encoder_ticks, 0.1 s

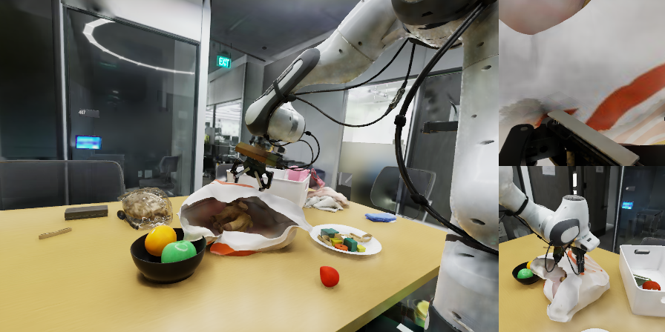R joints -8 5 -6 -128 12 147 44, 587 -129 138, 28 5 -96, 88 38 27, 88. Camera 94 477 339, 62 -77 -13, -77 -63 8
1962,2101,1976,594,2183,3725,2543,88

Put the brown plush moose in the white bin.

1907,2225,1985,732,2335,3606,2372,88
